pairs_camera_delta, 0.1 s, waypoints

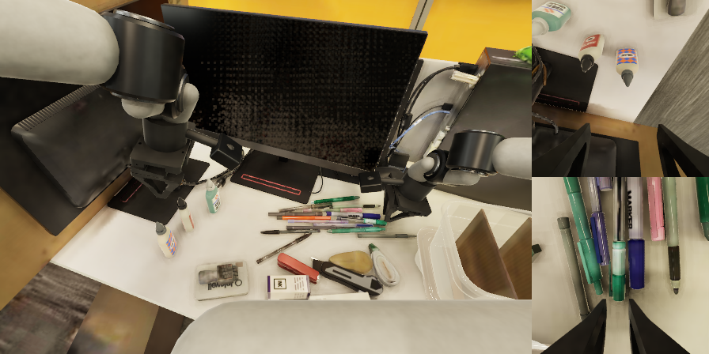R 287 89 613, -16 67 72, 13 -71 69, 17. L -165 5 437, -26 66 70, -2 72 -69, 55. Base. Camera 538, 0 -69 -72

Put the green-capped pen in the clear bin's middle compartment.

R: position x=-1 y=-2 z=+3 rotation rx=+0.5 ry=+0.0 rz=+0.1 grip=-1 | L: position x=+0 y=+1 z=+0 rotation rx=+0.1 ry=+0.0 rz=+0.6 grip=+1 | base forward=+0 left=+0 turn_left=+0.0
